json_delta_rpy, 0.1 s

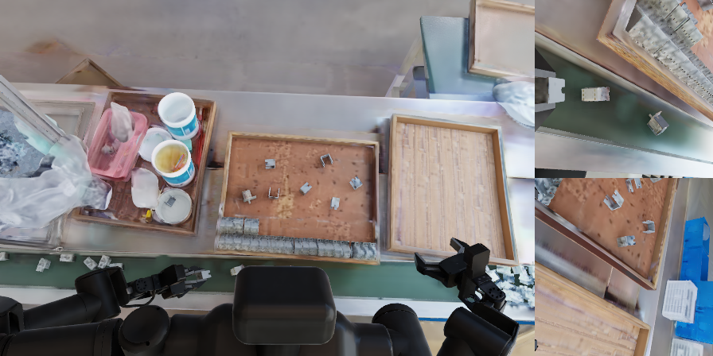R 260 -419 215, 75 35 -56, 40 -92 -4, 107. L 160 227 78, 27 -68 -69, -94 -35 -2, 21. Camera 47 19 1227, 36 2 -93, 5 -100 0

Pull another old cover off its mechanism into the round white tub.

{"left": {"position": {"x": 6.4, "y": 9.4, "z": 2.8}, "rotation": {"roll": 1.3, "pitch": -0.7, "yaw": -0.7}, "grip": 0.17}}
